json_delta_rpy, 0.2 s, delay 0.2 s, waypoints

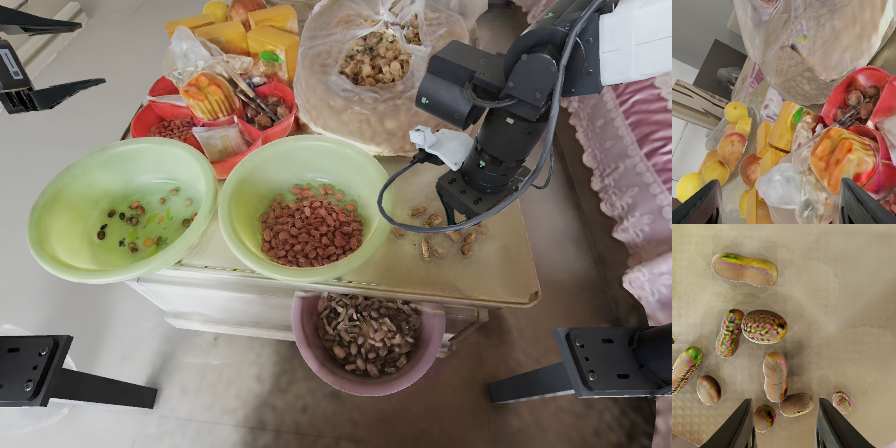R 187 -209 46, -1 -2 -100, 61 -80 1, 31. L 323 281 205, 53 -83 -16, -52 -17 -84, 58. Camera -68 -20 437, 53 -2 -85, -2 -100 1

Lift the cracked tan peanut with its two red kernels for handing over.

{"right": {"position": {"x": 0.8, "y": 0.5, "z": 0.3}, "rotation": {"roll": 0.2, "pitch": 0.2, "yaw": 0.0}, "grip": 0.30}, "left": {"position": {"x": -56.8, "y": -26.2, "z": -6.2}, "rotation": {"roll": 5.5, "pitch": -20.7, "yaw": -14.9}, "grip": 0.58}}
